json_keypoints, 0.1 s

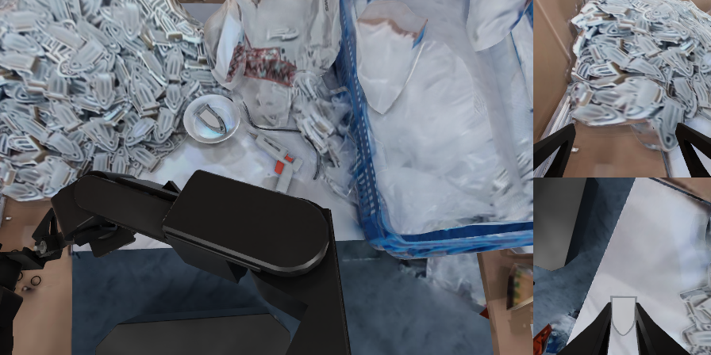R 422 50 47, 1 2 -100, 92 39 1, 23. L 451 220 71, 94 -2 -35, -2 -100 -1, 99. Camera 326 -181 685, 27 -7 -96, -8 -100 5
{"right": {"points": [421.5, 47.8, 167.0, 402.5, 42.1, 46.7, 442.0, 58.6, 47.3]}, "left": {"points": [338.7, 221.6, 112.7, 449.9, 160.2, 70.4, 452.3, 279.3, 71.5]}}

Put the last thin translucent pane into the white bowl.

{"right": {"points": [470.2, 1.2, 193.8, 458.8, 5.3, 72.8, 497.7, 10.9, 75.7]}, "left": {"points": [338.7, 221.6, 112.7, 449.9, 159.9, 70.3, 452.3, 279.6, 71.4]}}
